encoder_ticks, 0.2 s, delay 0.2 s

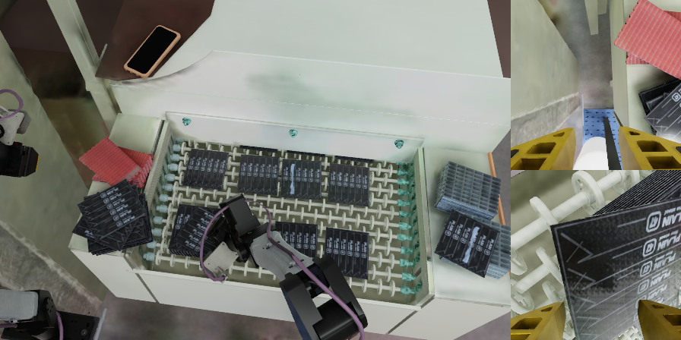R joints 39 92 47 -15 -11 -115, 262 -57 168, 27 46 -85, 31 79 53, 49. L joints 14 77 97 -83 6 12, 273 361 418, 44 1 -90, 0 -100 -1, 29. Camera -147 -201 1213, 51 8 -86, 15 -99 0
2491,3091,2581,1880,1924,737,49,2203,2927,3148,1099,2112,2189,29

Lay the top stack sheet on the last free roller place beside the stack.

2463,3017,2492,1980,1850,744,0,2203,2927,3148,1099,2112,2189,30
